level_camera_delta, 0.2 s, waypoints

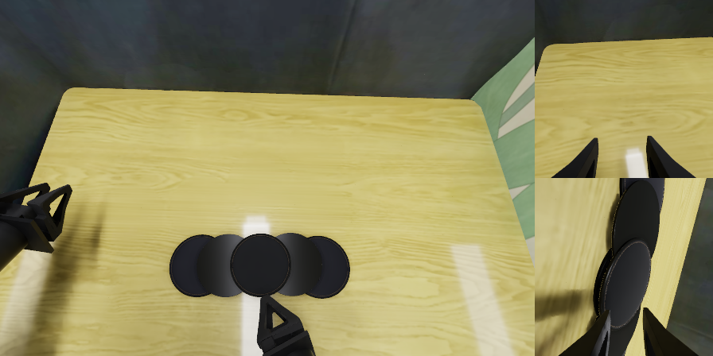R 3 499 -15, -37 53 76, -23 -85 48, 25. L -348 418 158, 13 47 88, 99 0 -15, 38. Camera 547, 0 92 40, 100 0 0

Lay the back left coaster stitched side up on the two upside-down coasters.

R500500500500500500501 L500500500500500500505
